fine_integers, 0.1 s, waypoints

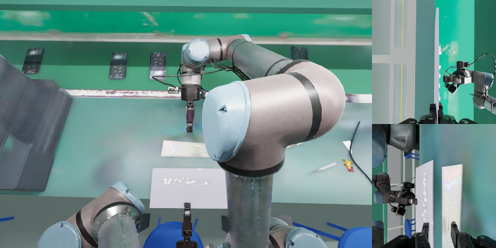R 386 -13 72, -87 0 -50, 50 0 -87, 35. L 102 -11 4, 100 0 0, 0 0 100, 4. Camera 104 -7 765, 40 1 -92, 2 -100 0
38560,-1315,7229,-15871,-15835,9152,3482,10221,-1097,371,12081,12088,12092,364

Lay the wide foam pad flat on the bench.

38490,-1353,7193,-15884,-15828,9124,3473,9395,-1090,408,12034,12050,12122,4508
